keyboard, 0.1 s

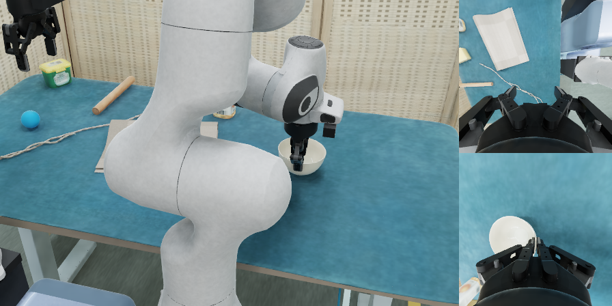R 166 679 1008, 5 98 17, -25 18 -95, 5. L -409 429 1030, 0 100 0, -34 0 -94, 85. Camera 739, 0 54 84, 100 0 0

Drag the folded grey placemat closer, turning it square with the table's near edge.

R> r9 x5 L> d8 f6 w8 q1
